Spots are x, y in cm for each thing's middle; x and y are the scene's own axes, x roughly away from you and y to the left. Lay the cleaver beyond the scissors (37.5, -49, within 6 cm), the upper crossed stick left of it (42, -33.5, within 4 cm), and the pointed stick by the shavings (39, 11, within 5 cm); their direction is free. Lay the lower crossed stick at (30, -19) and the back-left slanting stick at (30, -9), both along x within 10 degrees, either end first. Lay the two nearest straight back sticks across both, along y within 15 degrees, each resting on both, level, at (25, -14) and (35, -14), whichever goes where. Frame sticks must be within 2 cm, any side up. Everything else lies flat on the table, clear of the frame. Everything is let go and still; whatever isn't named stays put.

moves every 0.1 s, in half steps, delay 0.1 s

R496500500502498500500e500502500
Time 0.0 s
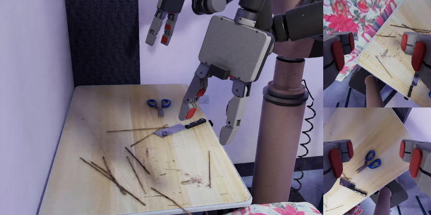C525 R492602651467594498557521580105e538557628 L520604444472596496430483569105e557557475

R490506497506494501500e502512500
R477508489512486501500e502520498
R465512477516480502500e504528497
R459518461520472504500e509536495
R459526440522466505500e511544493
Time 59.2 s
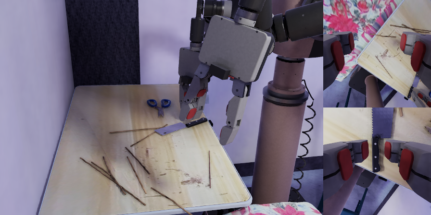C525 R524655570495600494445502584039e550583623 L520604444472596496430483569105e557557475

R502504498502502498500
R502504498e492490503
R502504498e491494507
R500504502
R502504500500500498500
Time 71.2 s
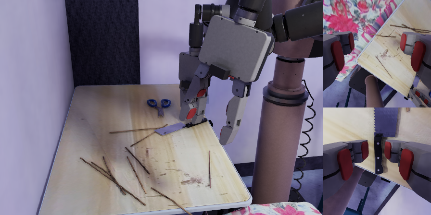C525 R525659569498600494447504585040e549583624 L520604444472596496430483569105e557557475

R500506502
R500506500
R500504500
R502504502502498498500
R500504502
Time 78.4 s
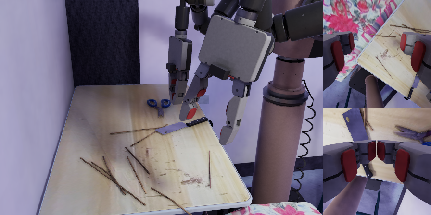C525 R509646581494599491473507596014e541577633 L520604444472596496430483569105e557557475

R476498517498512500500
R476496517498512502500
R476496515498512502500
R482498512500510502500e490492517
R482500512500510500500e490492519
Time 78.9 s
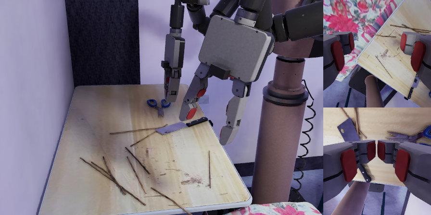C525 R503645585492599490483509598015e540577636 L520604444472596496430483569105e557557475

R478498515498510500500
R476498517498512502500
R476500517498512502500
R476498515498512502500
R484498512498510502500
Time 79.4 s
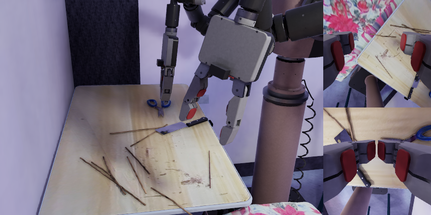C525 R498645588490599489493510599015e538576639 L520604444472596496430483569105e557557475

R484500512498510500500
R478502513498510500500
R478502517500512502500
R476500517498512502500
R476500515498512502500
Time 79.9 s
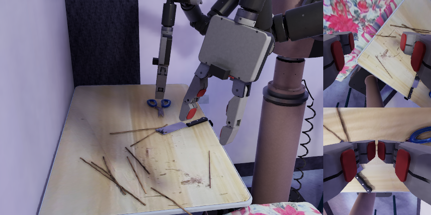C525 R492645592488599488503512599015e538576642 L520604444472596496430483569105e557557475

R484500512500510500500
R485502510498510500500
R478502513498510502500
R476502517498512502500
R476502517498512502500
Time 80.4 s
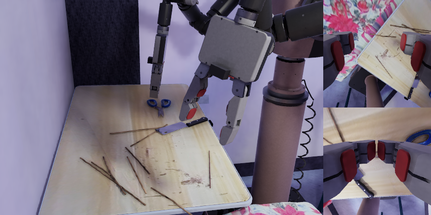C525 R487645595486598488512514598014e537576644 L520604444472596496430483569105e557557475

R476502517498512502500
R484502512498510500500
R484504512498510500500
R478504513498510502500
R476506515500512502500
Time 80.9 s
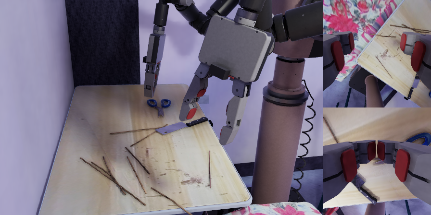C525 R481645599484598487522516596014e537576646 L520604444472596496430483569105e557557475

R478506517500512500500
R478504517498512500500
R482504512498510502500
R485508510498508502500
R485512510498508500500
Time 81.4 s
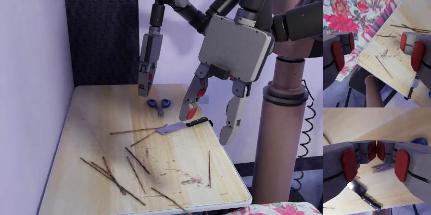C525 R476646602481597487531518593013e536575647 L520604444472596496430483569105e557557475

R486512512500508500500
R487512510500506502500
R487510506498506502500
R491510507498506500500
R491508507500506500500
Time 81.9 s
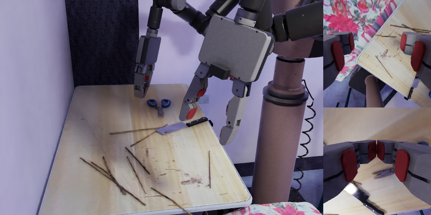C525 R472649604480597487537520591014e537576649 L520604444472596496430483569105e557557475

R491508507
R493506505500504500500
R496506503
R498508502
R498508502
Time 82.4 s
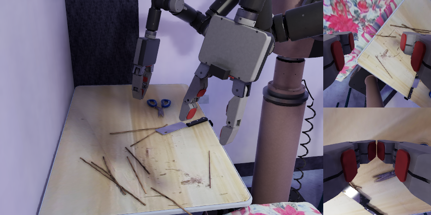C525 R470651605479597488540520589014e537577649 L520604444472596496430483569105e557557475

R500508502
R500508502
R498508502
R498506502
R500504502500502500500
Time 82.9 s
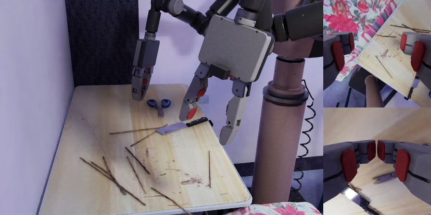C525 R470653606479597487541520589015e537577649 L520604444472596496430483569105e557557475

R500504502
R500506502
R498506502
R500506502
R500504502
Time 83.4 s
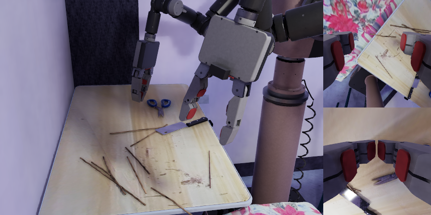C525 R469654606479597488541520589015e537578649 L520604444472596496430483569105e557557475

R500504500
R498506500
R498506502
R500504502500502500500
hold
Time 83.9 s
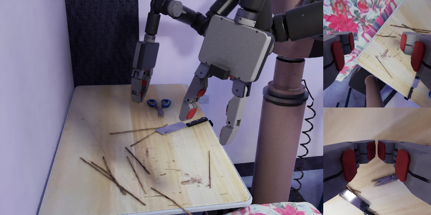C525 R469655606479597488542520589015e537578649 L520604444472596496430483569105e557557475

hold
hold
hold
hold
hold
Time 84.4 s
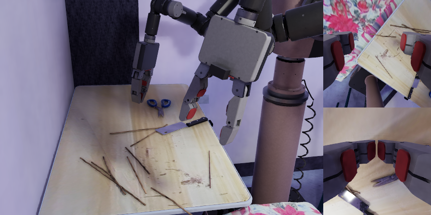C525 R469655606479597488542520589014e537578649 L520604444472596496430483569105e557557475

hold
hold
hold
hold
hold
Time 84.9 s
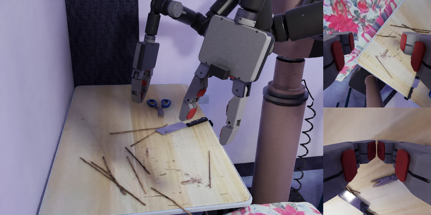C525 R469655606479597488542520589014e537578649 L520604444472596496430483569105e557557475

hold
hold
hold
hold
hold
